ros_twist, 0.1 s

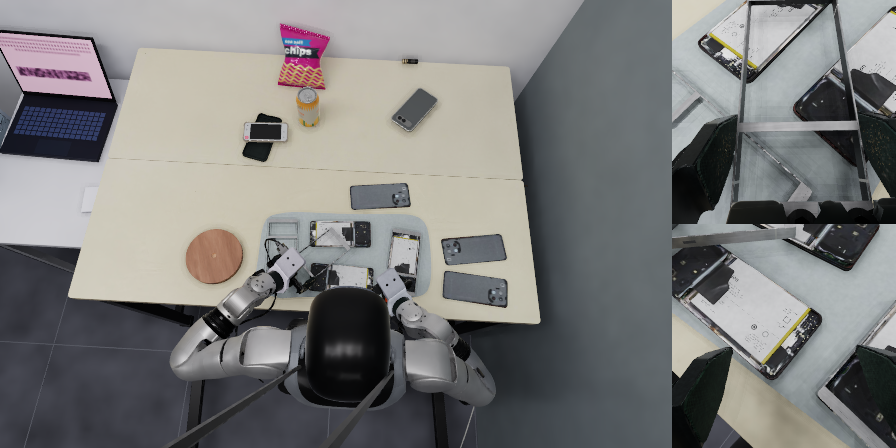R 179 -71 43, 56 49 -66, 64 -77 -3, 82. L 213 111 41, 53 -54 -65, -71 -70 0, 76. Camera -22 26 1009, 34 1 -94, 7 -100 1

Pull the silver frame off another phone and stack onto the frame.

right_twist: {linear: {x: 0.029, y: -0.055, z: -0.010}, angular: {x: -0.02, y: 0.03, z: -0.59}}
right_gripper: {position: 0.082}
left_twist: {linear: {x: 0.008, y: 0.056, z: -0.001}, angular: {x: 0.03, y: 0.02, z: 0.73}}
left_gripper: {position: 0.061}
